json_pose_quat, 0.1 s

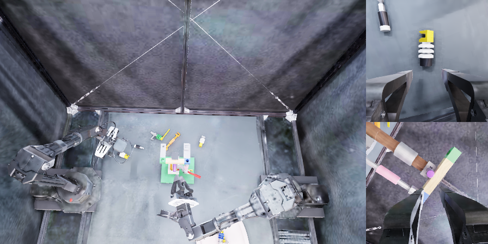R 22 12 223, 95 26 -16, -3 59 80, 21. L 190 324 48, -9 -25 -96, -93 36 0, 40. Camera -214 17 1256, 43 -1 -90, 2 -100 3
{"right": {"position": [0.022, 0.012, 0.223], "rotation": [0.530, 0.256, 0.718, 0.371], "gripper": 0.021}, "left": {"position": [0.190, 0.324, 0.048], "rotation": [0.109, 0.562, -0.817, 0.076], "gripper": 0.040}}

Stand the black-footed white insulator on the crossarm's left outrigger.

{"left": {"position": [0.188, 0.318, 0.029], "rotation": [0.109, 0.561, -0.817, 0.076]}}
